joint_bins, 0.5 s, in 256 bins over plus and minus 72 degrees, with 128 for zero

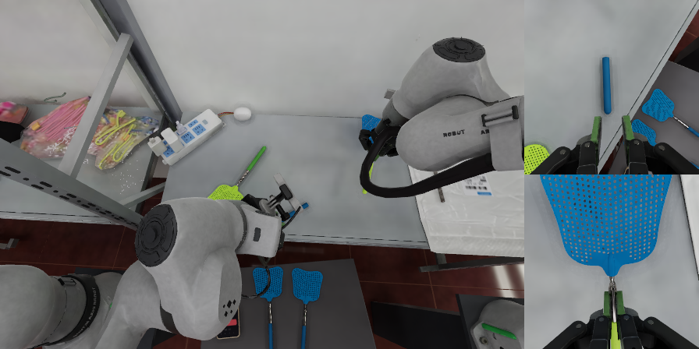R joints 38 15 -4 -138 1 154 52, 420 -203 49, 2 0 -100, -30 -95 0, 9. L joints 11 -70 -99 -156 -116 132 57, 208 66 82, 29 -41 -86, -81 -58 0, 27. Camera 66 71 654, 42 6 -91, 7 -100 -3

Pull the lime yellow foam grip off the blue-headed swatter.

142 134 128 135 126 126 164 1 128 129 128 128 128 129 128 76
